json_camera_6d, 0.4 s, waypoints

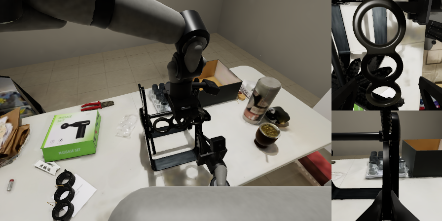R 136 102 625, -27 -69 67, 96 -20 19, 9. L 40 17 500, 1 72 69, 27 67 -69, 78. Base. Camera 679, 0 -70 -72
{"right": {"position": [0.136, 0.102, 0.625], "rotation": [-0.006, -0.698, -0.716, 0.962, -0.199, 0.187], "gripper": 0.009}, "left": {"position": [0.040, 0.017, 0.500], "rotation": [0.963, -0.196, 0.185, 0.270, 0.667, -0.695], "gripper": 0.078}, "base": [0.000, 0.000, 0.000]}

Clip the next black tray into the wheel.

{"right": {"position": [0.136, 0.102, 0.625], "rotation": [-0.006, -0.698, -0.716, 0.962, -0.200, 0.187], "gripper": 0.000}, "left": {"position": [-0.035, 0.005, 0.459], "rotation": [0.924, -0.269, 0.273, 0.383, 0.644, -0.662], "gripper": 0.078}, "base": [0.000, 0.000, 0.000]}
